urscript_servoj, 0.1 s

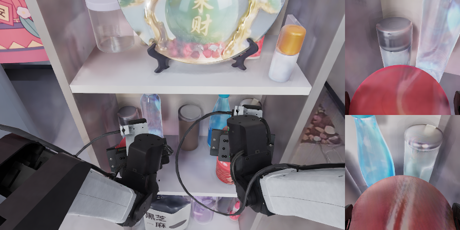R joints 18 106 51 27 23 10, 483 -132 167, 90 -12 -42, -12 -99 2, 93. L joints -22 114 48 41 -36 -15, 474 134 134, 90 27 -34, 28 -96 0, 97. Camera 53 2 625, 74 6 -67, 6 -100 -3
servoj([0.3152, 1.8458, 0.8965, 0.4718, 0.4042, 0.1793]) # right
rq_move(15) # right
servoj([-0.3861, 1.9917, 0.8348, 0.7211, -0.6270, -0.2663]) # left
rq_move(2) # left

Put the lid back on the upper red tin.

servoj([0.3176, 1.8744, 0.8828, 0.5102, 0.3828, 0.1755]) # right
rq_move(41) # right
servoj([-0.3758, 2.0235, 0.8546, 0.7250, -0.6093, -0.2523]) # left
rq_move(1) # left
